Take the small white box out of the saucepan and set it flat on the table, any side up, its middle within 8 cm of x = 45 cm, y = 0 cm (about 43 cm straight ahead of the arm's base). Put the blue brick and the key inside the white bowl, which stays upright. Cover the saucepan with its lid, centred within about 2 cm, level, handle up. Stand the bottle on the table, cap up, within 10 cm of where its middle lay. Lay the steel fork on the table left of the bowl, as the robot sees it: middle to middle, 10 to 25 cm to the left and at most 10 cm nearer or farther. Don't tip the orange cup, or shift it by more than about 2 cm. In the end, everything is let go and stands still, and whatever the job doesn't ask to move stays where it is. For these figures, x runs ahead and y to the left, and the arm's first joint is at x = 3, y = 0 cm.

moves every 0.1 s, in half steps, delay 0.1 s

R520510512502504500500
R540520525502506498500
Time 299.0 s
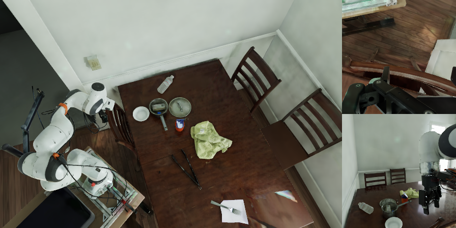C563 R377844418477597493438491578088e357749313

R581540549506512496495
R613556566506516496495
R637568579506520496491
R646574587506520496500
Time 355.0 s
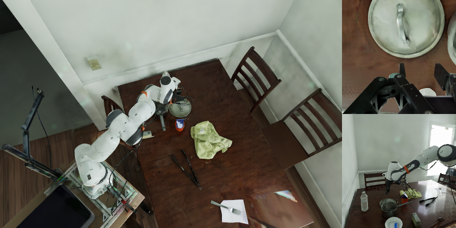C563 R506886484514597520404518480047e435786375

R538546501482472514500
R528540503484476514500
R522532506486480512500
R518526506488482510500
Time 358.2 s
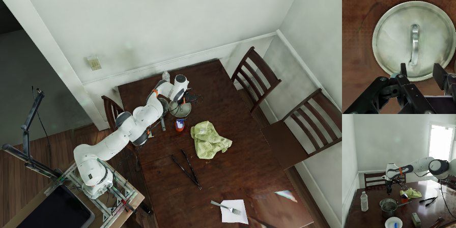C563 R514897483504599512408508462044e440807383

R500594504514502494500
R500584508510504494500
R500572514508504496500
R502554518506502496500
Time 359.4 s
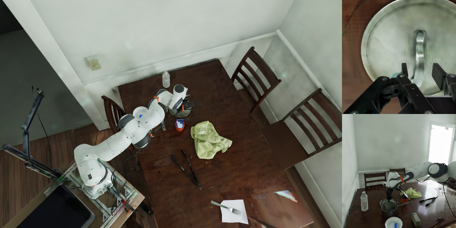C563 R514914483505598517408511463032e442813382

R508506510502502496468
R506504506502502498477
R504502502500502498486
R502502500500500500486
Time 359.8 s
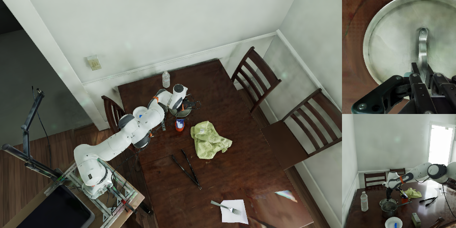C563 R515915485507598518408513464014e441815383

R500502500500500500486
R510484500
R518466500
R524448500
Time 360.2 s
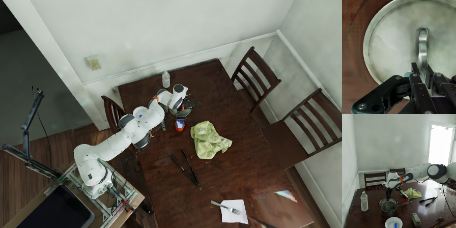C563 R516915485508598518408514464014e441815383

R526432500
R524408502
R518390504498496504490
R506382504500494506490
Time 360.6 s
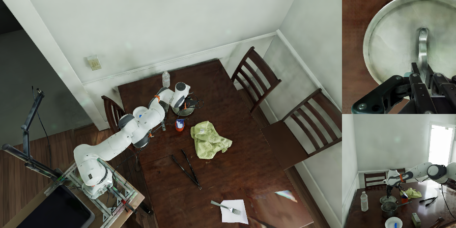C563 R522906485510598518407516466014e441815384

R492380502500494506490
R482398498498494508490
R476418494498494508490
R474444492498494508490
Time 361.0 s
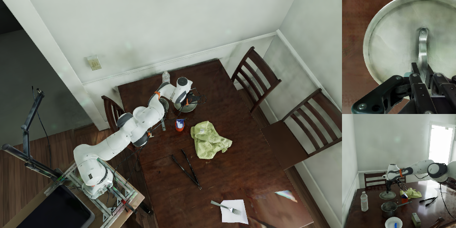C563 R524893486511598518407517466014e440812384

R476464492498494508490
R474476490498494508490
R474480490498494508490
R474478490498494508490
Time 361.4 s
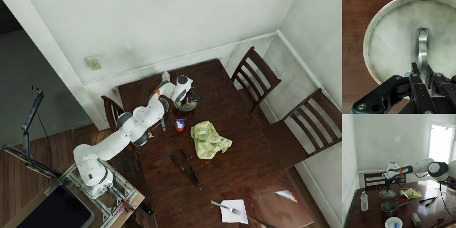C563 R524891486511598518407517466014e439810384

R474478490498494508490
R476480488498494508490
R482482488498496506490
R488490488
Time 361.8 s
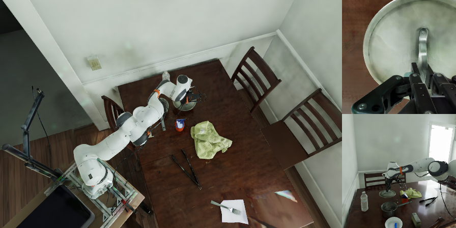C563 R522888486508598518408514464014e439809383

R494500492
R496506496
R498508500
R500506504
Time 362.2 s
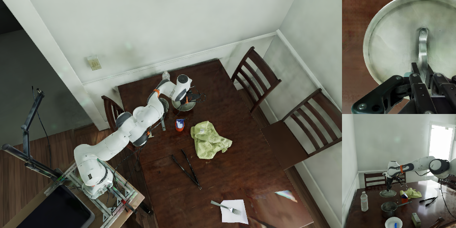C563 R521888485506598517408513463014e440806382

R504502506
R506498506
R506498506
R506498506
R506498506
R506498506
R506498506
R506500506
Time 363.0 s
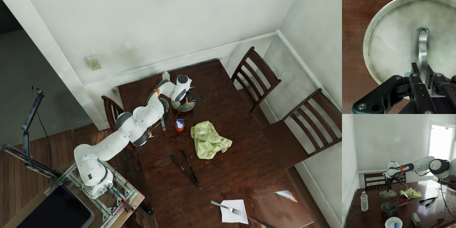C563 R520888485507598517408513463014e440806382

R504502504
R502504504
R502504504
R500504504
R488502500
R476498498500498500490
